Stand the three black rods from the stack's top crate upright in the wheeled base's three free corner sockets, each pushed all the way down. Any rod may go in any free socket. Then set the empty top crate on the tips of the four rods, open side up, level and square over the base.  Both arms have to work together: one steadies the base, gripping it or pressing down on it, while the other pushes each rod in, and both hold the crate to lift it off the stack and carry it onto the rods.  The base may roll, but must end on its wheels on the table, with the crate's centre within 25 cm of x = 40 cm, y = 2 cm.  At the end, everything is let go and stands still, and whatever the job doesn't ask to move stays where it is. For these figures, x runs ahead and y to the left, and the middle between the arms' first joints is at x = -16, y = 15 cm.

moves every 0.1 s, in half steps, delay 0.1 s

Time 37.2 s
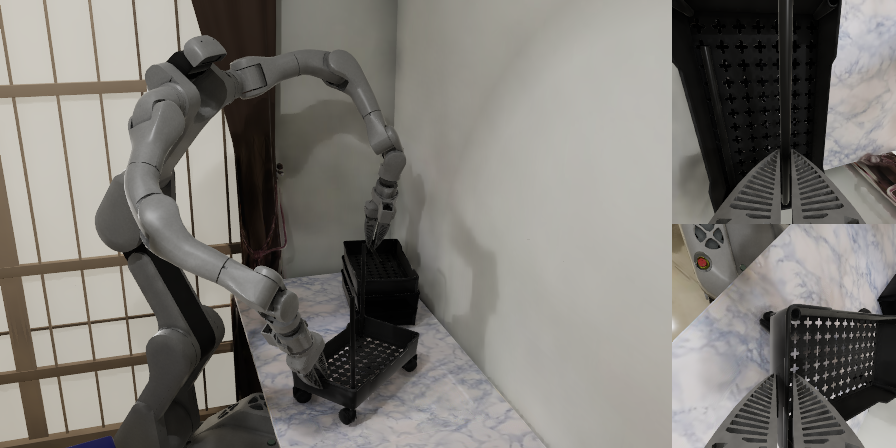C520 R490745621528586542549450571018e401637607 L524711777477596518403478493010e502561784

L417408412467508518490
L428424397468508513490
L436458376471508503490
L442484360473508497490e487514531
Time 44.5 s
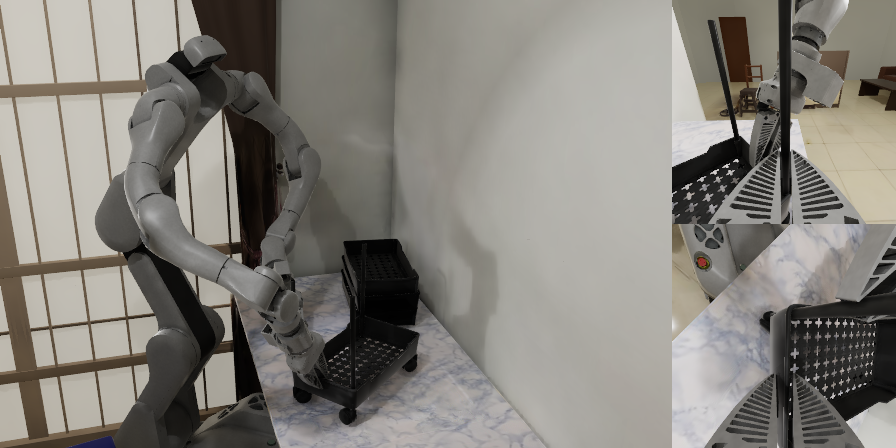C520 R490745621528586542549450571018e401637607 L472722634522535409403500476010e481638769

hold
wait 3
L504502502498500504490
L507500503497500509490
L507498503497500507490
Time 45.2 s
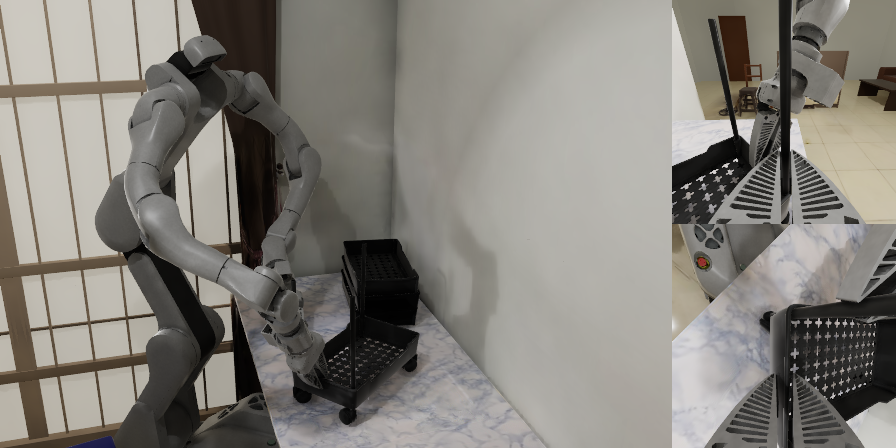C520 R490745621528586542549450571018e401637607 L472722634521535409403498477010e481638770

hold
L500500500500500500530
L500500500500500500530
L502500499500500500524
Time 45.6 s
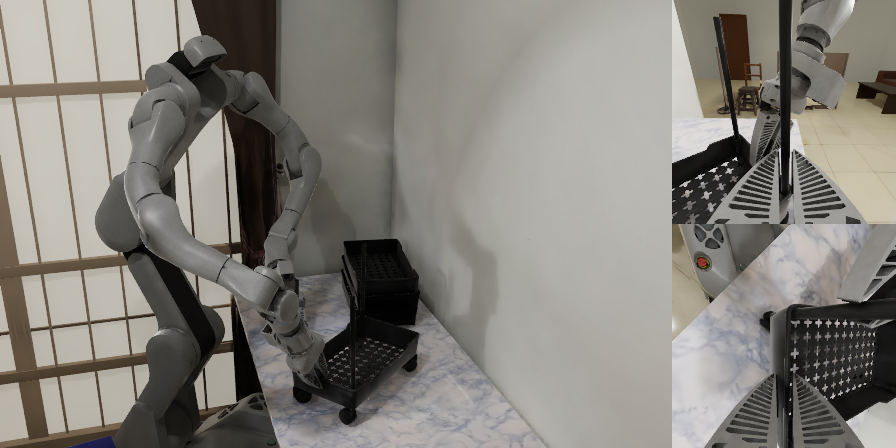C520 R490745621528586542549450571018e401637607 L473722634521535409403496477025e481638770

L500500500500500500505
hold
hold
hold
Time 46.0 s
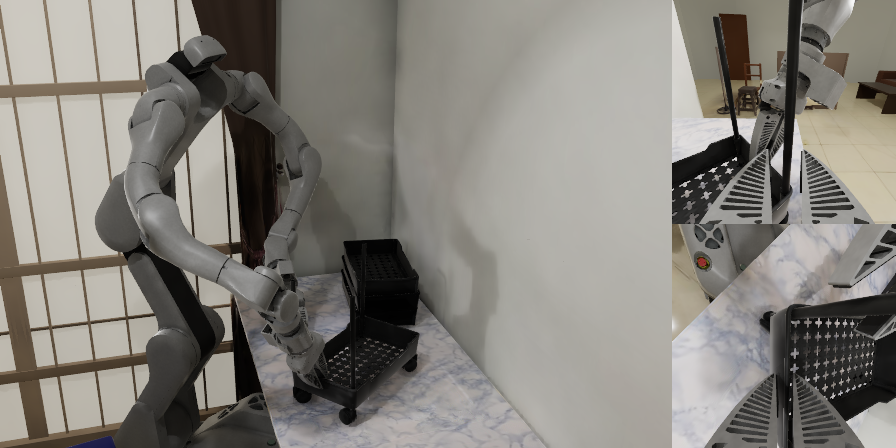C520 R490745621528586542549450571018e401637607 L473722634521535408403496477039e481638770

L501498504
L500496507
L497488527
L491482543
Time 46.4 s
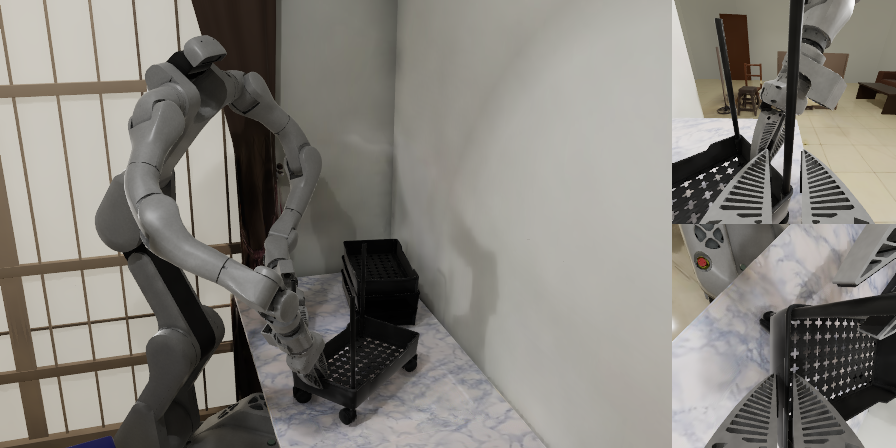C520 R490745621528586542549450571018e401637607 L473721635521535408403496477039e482637772

L499480572511502505500
L511480592522504507500
L539482616538506510500
L555484632550508516500e540364611
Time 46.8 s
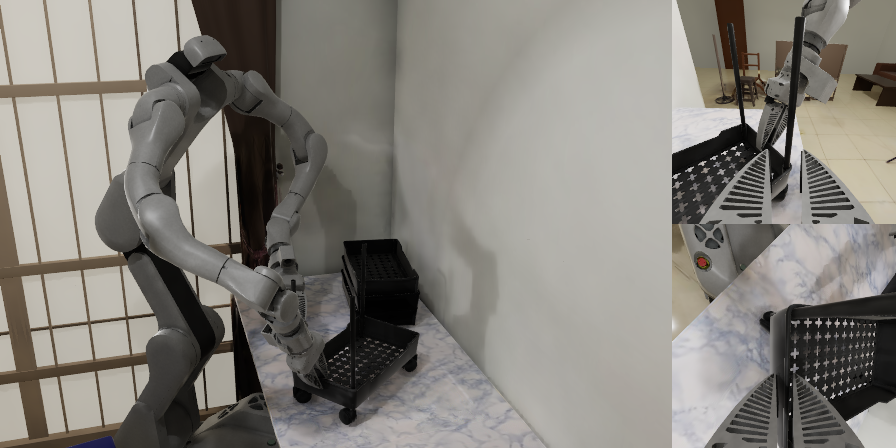C520 R490745621528586542549450571018e401637607 L472718653515549414403492479039e488623786

L570478639557510516500e528354600
L565484650560510517500
L571482651557506509500
L583474644554502504500
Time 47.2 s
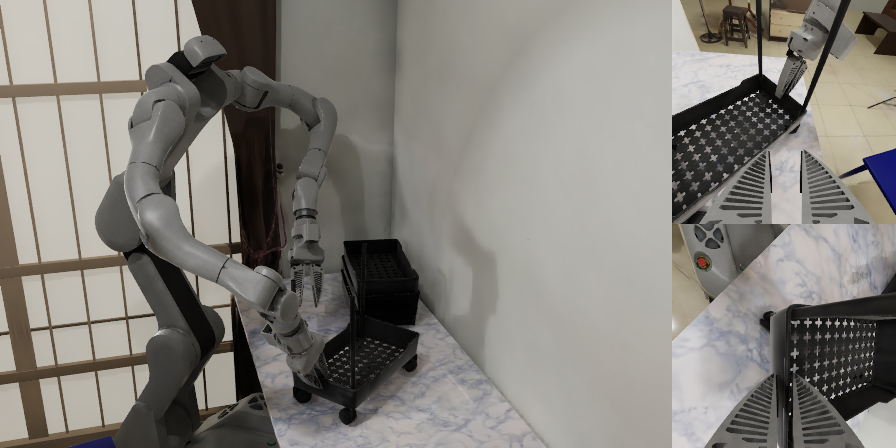C520 R490745621528586542549450571018e401637607 L483716682502580440403488480039e494598801

L588472644551498496500
L593470640547494487500
L592472643545492484500e493462515
L590472644545490484500e496474508
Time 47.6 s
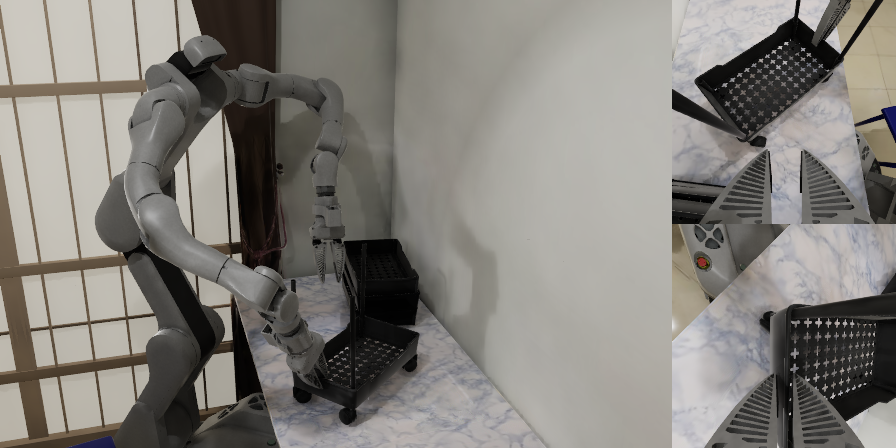C520 R490745621528586542549450571018e401637607 L498711706506594467403498475039e495585803

L577482653547490487500
L581478648547490487500
L589478635543494485479
L587486629540496487479
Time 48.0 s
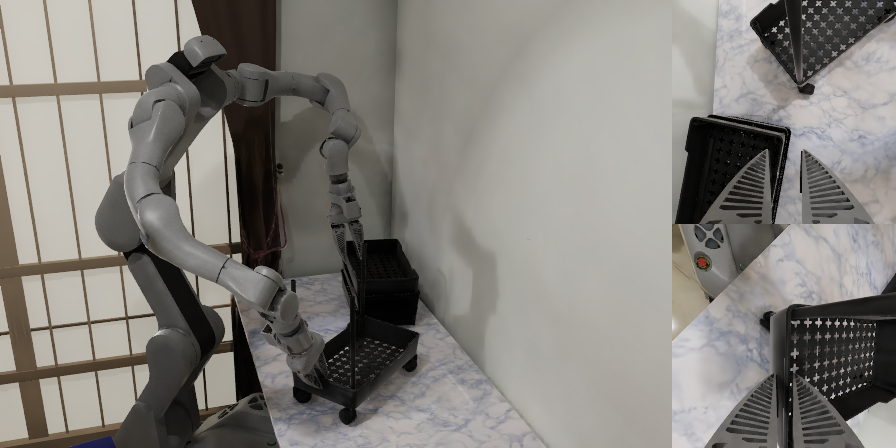C520 R490745621528586542549450571018e401637607 L514707736517599499406516469033e496580803

L585500619534500489490
L585510609529504492500
L579522606527508493500
L582520601524508493500
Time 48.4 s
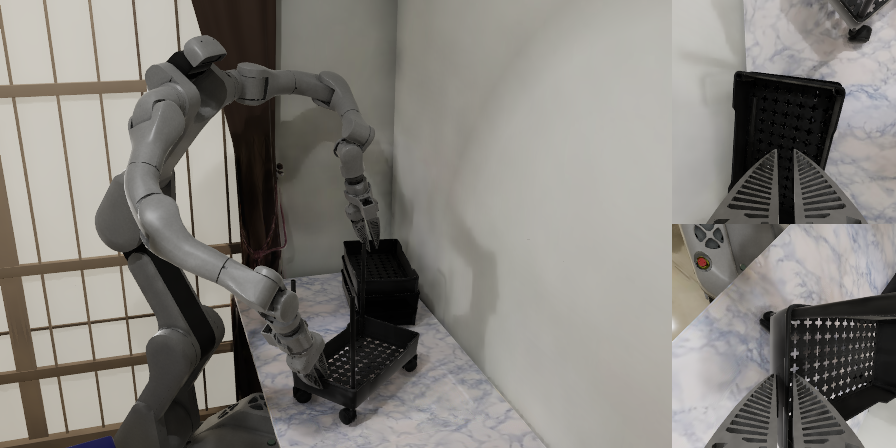C520 R490745621528586542549450571018e401637607 L531709760523595521407528475017e498578800

L584518593523508494500
L583518591523508494500e517492469
L561528574518506495500
L551530549511504495500
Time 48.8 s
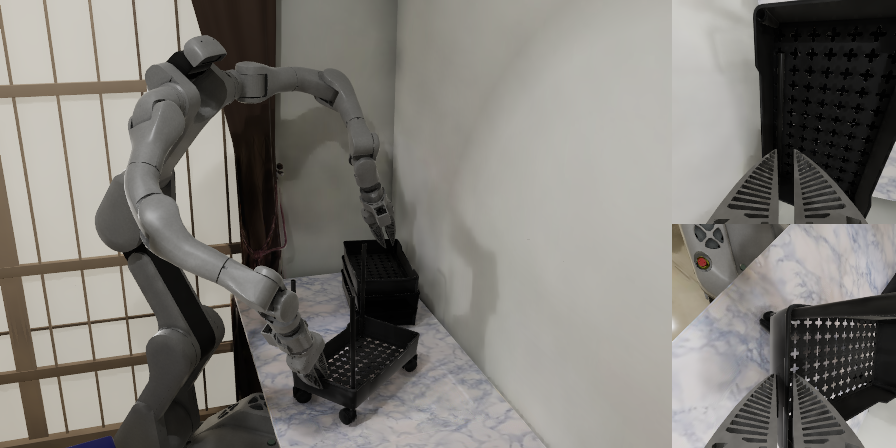C520 R490745621528586542549450571018e401637607 L547715782529589536407535486017e500578795

L524538532505502497500
L506542523
L499532513e511498478
L500518507e512488475
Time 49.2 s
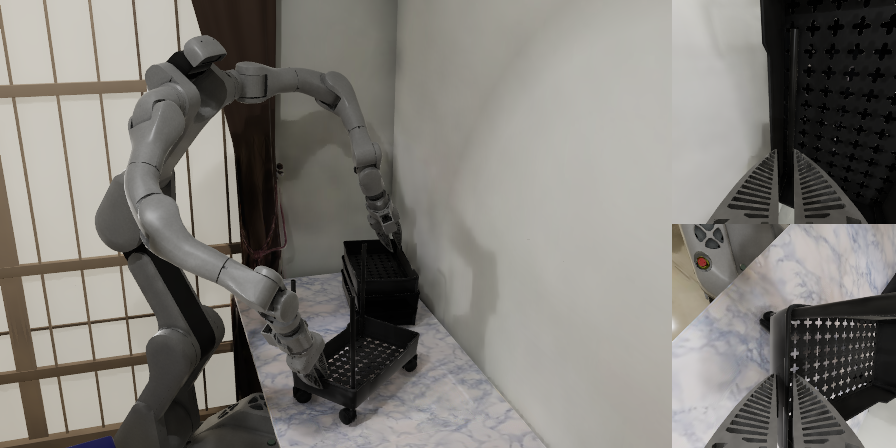C520 R490745621528586542549450571018e401637607 L549721787529588538408536488017e502580792

L518496490
L513496494
hold
hold
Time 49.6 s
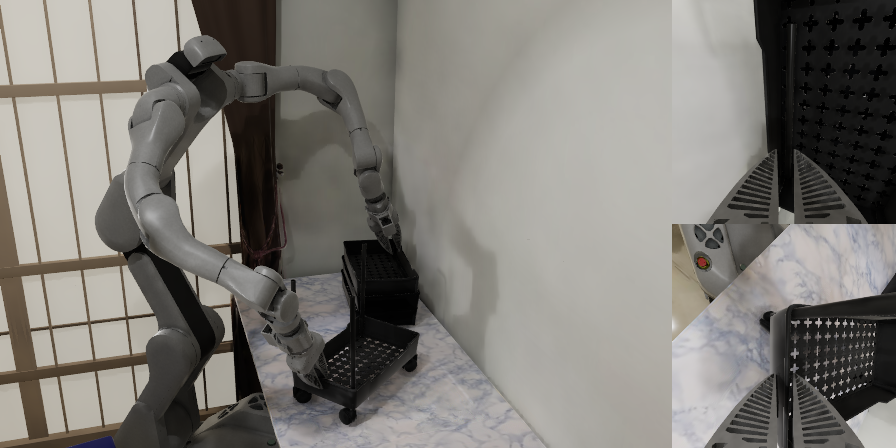C520 R490745621528586542549450571018e401637607 L550722787530588538408537488017e503579789

L502506503
L505510504
L508524509502502499500
L512538514e509516472
L509542516e510518469
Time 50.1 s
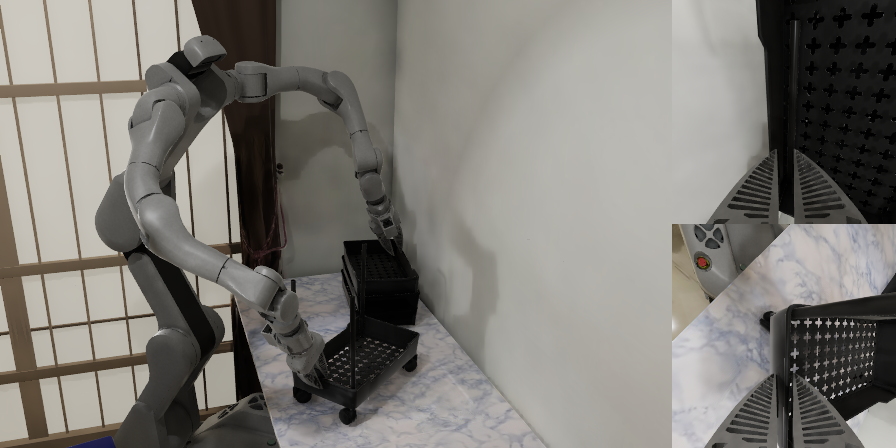C520 R490745621528586542549450571018e401637607 L551727789531587538408538489017e504580788

L513534508
L509524506
L501518509
L499510503
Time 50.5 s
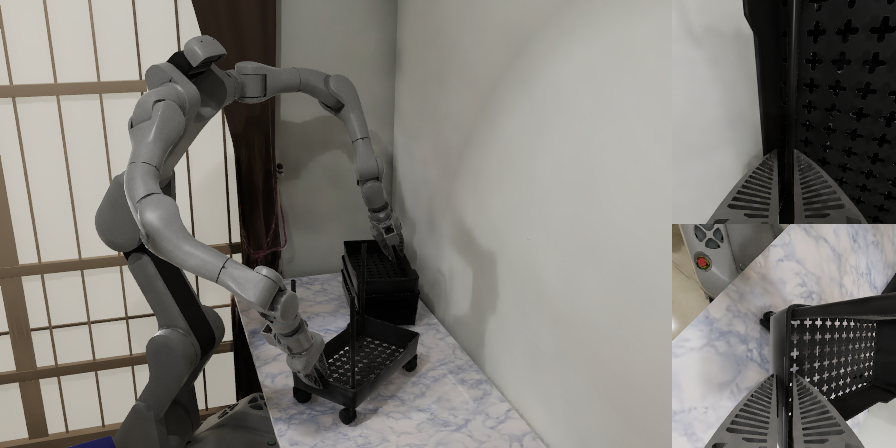C520 R490745621528586542549450571018e401637607 L553731790531587538408538488017e505582784

L499506503
L500502500
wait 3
L501504504503502501500
L501508504
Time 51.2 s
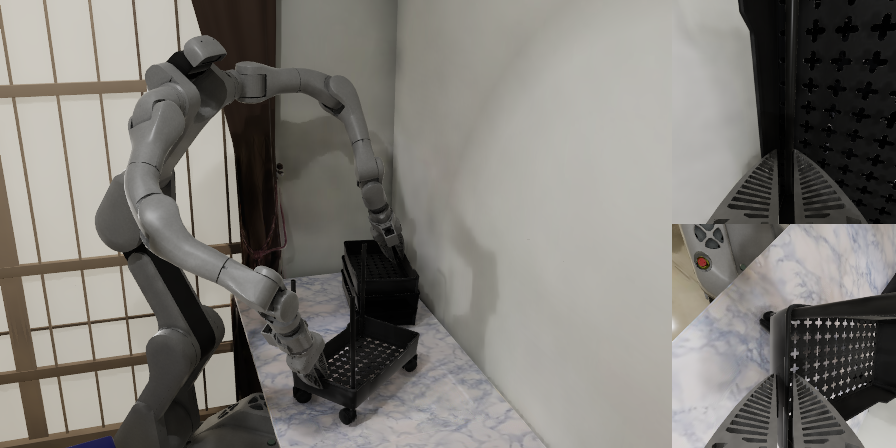C520 R490745621528586542549450571018e401637607 L553732790531587538408538489017e505583784

L501512504
L499512503
L500510500
L500508500
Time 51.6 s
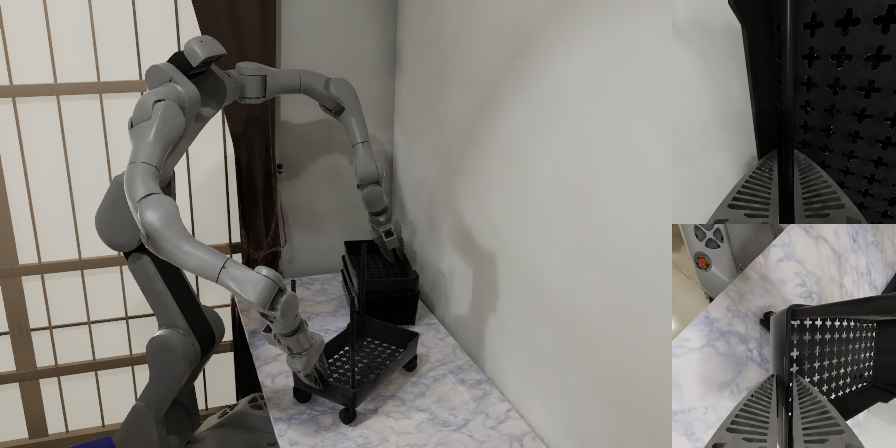C520 R490745621528586542549450571018e401637607 L553734791531587539408538490017e505585783

L500506500
L499506498
L501506497e504500488
L503506498e503500486
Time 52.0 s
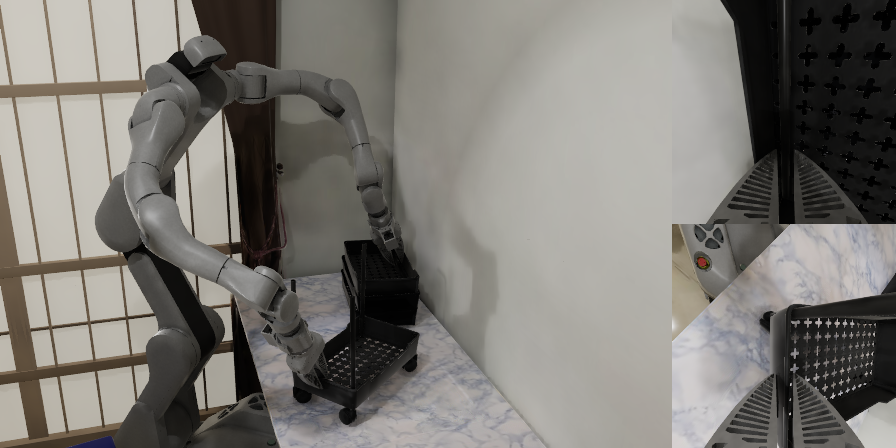C520 R490745621528586542549450571018e401637607 L552736792531587539408537490017e505586782

L507502495
L500500500
L500500500
hold
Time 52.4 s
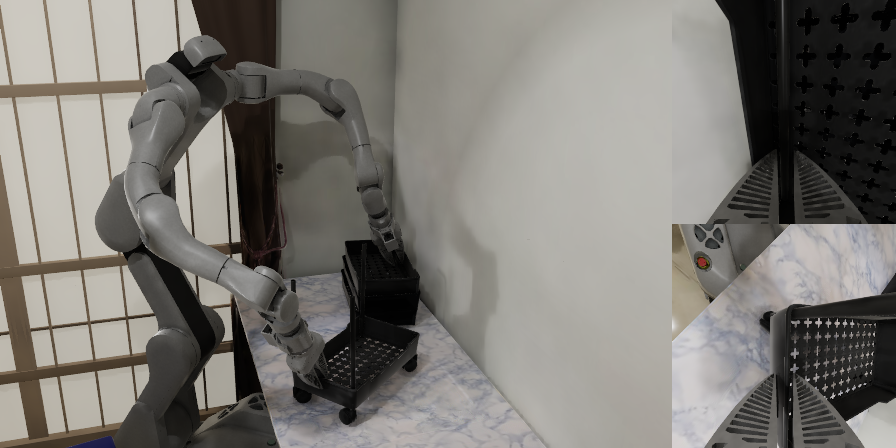C520 R490745621528586542549450571018e401637607 L553736791531587539408538490017e505586781

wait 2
L500502500500500500492
L500502500500500500492
L496500501
L490500500
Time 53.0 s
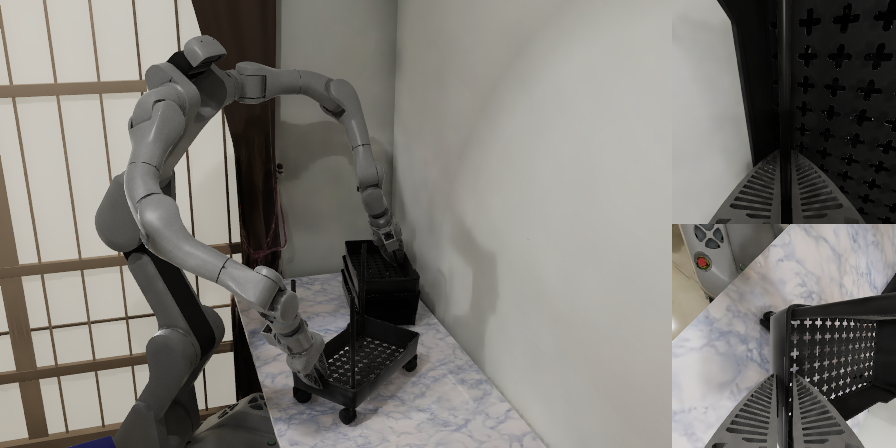C520 R490745621528586542549450571018e401637607 L554736791531587539408538490010e505586781

L482500498
L474498498
L470498499
L474498498
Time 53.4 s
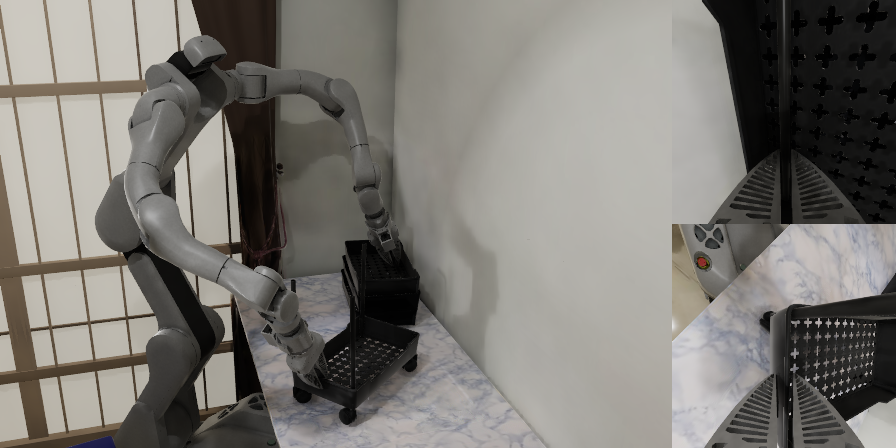C520 R490745621528586542549450571018e401637607 L550736791532587539408538490010e505585782

L483498500
L493494500499498516513
L496490501496498529513
L510486498496498532507
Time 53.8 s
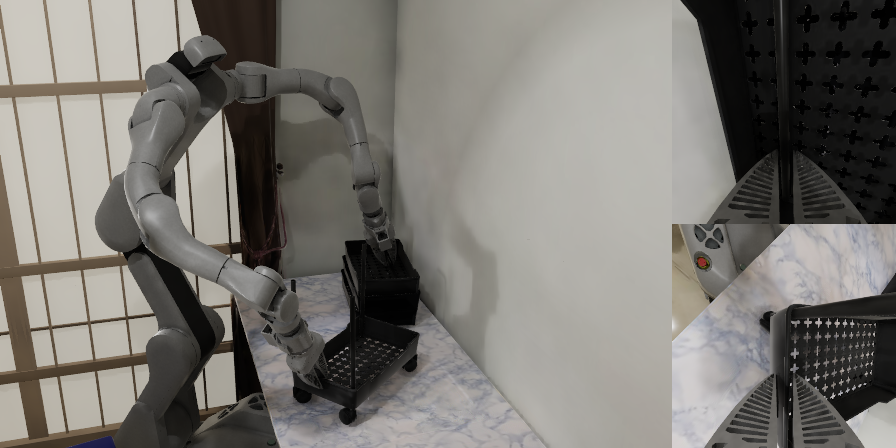C520 R490745621528586542549450571018e401637607 L545736792520590538404526489021e505584780

L519488492496500532500
L520496491494502531500
L519502492494502531500
L515502494498502518500
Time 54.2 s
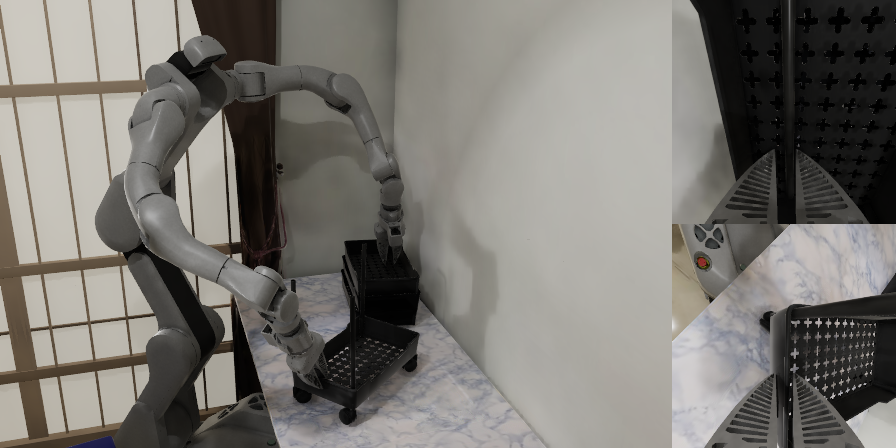C520 R490745621528586542549450571018e401637607 L546735791500594535401505487022e507581773

L509502496
hold
hold
hold
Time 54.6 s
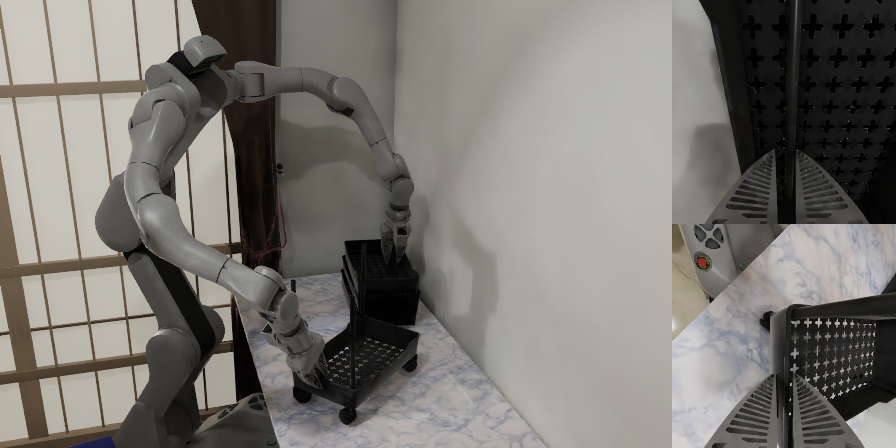C520 R490745621528586542549450571018e401637607 L548735791496594535401500488022e508583769

hold
L500504500
L500506500
L502506499
L503506498
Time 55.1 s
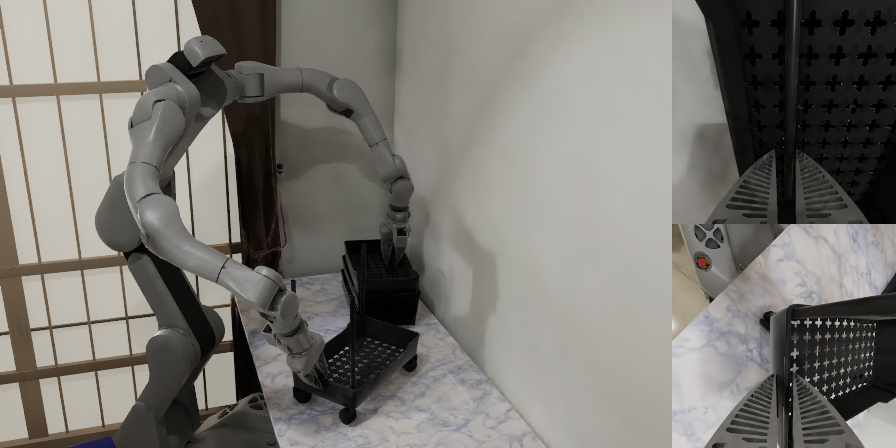C520 R490745621528586542549450571018e401637607 L547736791496593535401500488022e508584768

L502506496
L501506494
L501504494
L500500500
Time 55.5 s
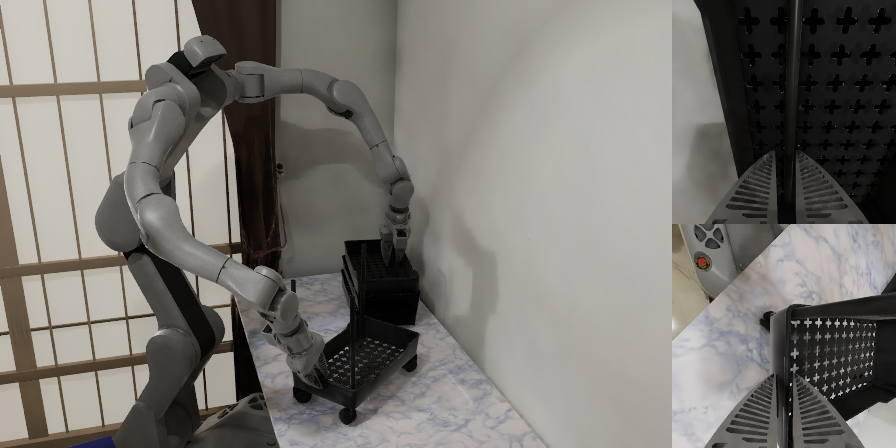C520 R490745621528586542549450571018e401637607 L547737791495593535401500488022e508585768

hold
L501498497
hold
L501500497
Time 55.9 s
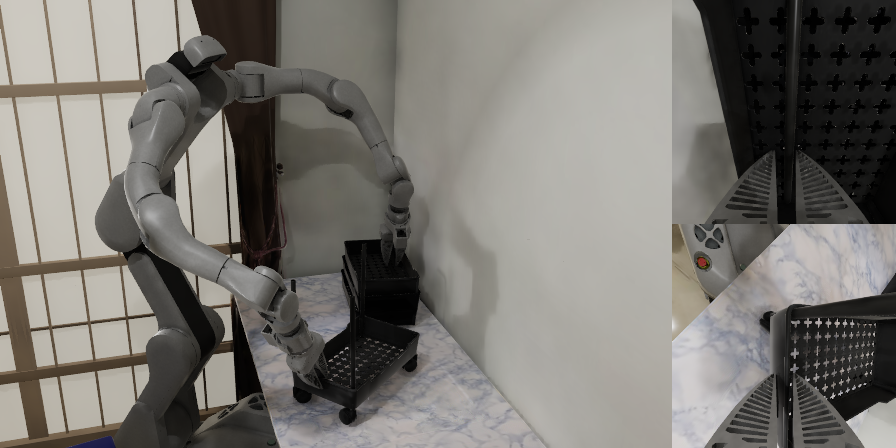C520 R490745621528586542549450571018e401637607 L547737791496593535401500489022e508585768

L502502499
L502502499500500500478
L502502499500500500478
L499500498500500500490
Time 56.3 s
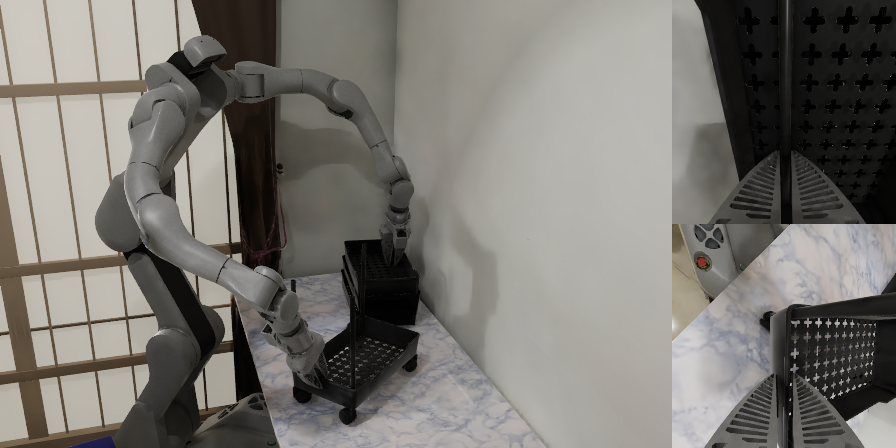C520 R490745621528586542549450571018e401637607 L548737791496593535401500489010e508585768

L499500498500500500490
L499500498500500500490
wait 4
L499496498
L499494498
L498474497
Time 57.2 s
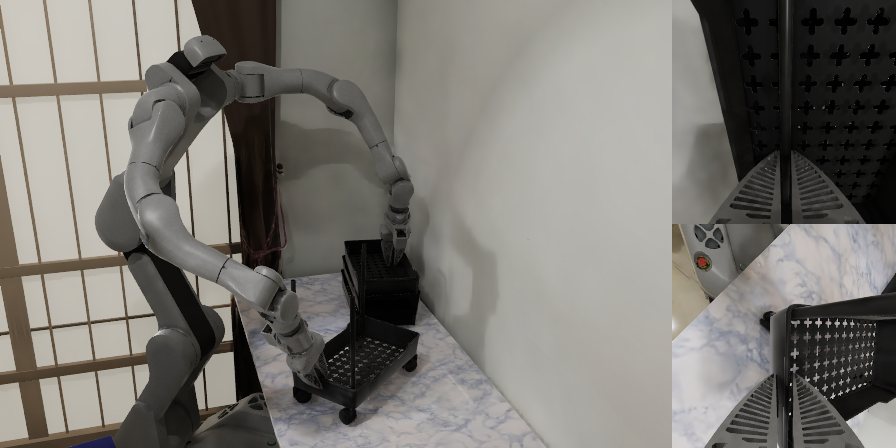C520 R490745621528586542549450571018e401637607 L547737791496593535401499489010e508584768

L496456498
L504432471488500496490
L507418444476502497490
L515404406462506495490
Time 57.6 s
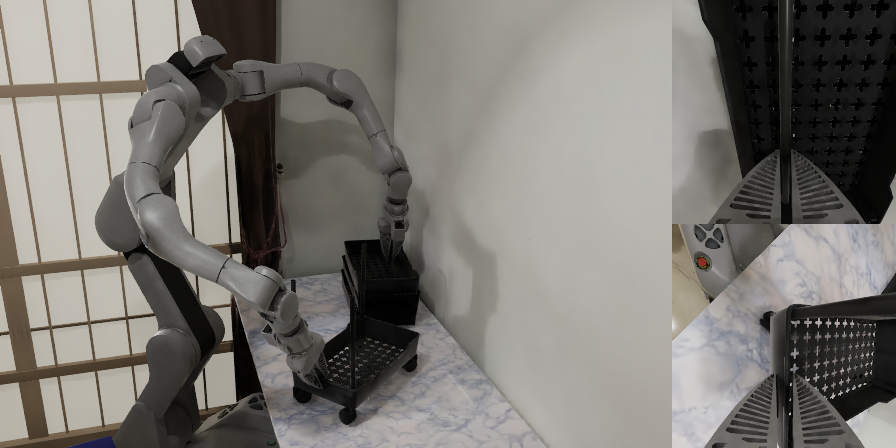C520 R490745621528586542549450571018e401637607 L546728787496595531401499490010e507575774

L520396379452508494490
L522400360447508493490e452438606
L524410356444506493490e451470597
L515438350443502496490
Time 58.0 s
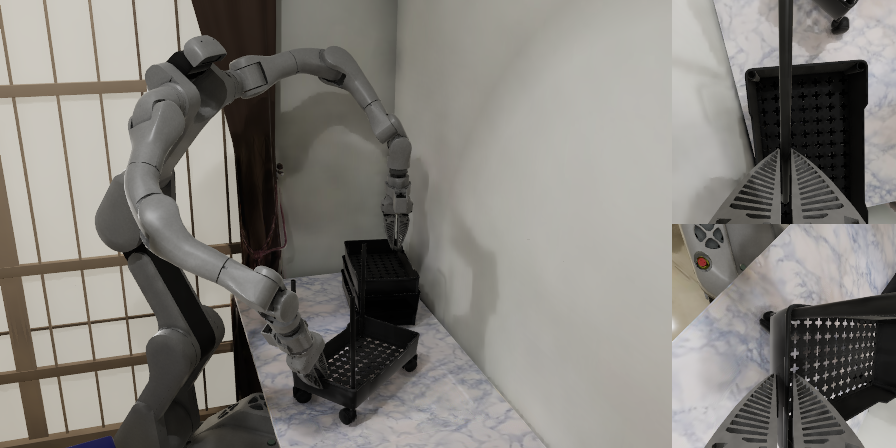C520 R490745621528586542549450571018e401637607 L548710763500600499400499496010e501561790

L515456343443502496490
L511468337443502498490
L510476342443500498490
L508486346443496498490e504568509
